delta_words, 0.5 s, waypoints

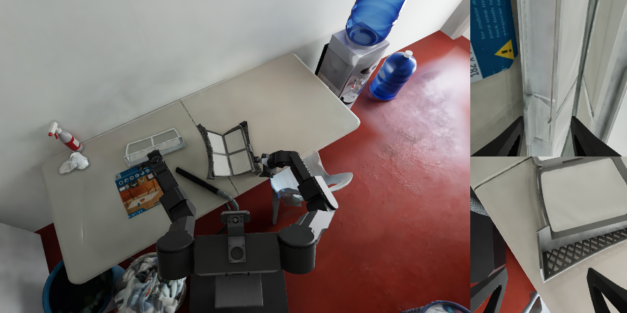R 130 1283 590, -50 86 7, 5 -5 100, 78. L -466 1320 698, -32 61 72, -28 -79 54, 45. Camera 1361, -1 89 46, 100 1 0

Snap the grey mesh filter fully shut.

R left 4 down 3 near 22 tipaway 8 cw 28 tipleft 13 open 1 L right 43 up 50 near 41 tipnear 4 cw 10 tipleft 13 open 1
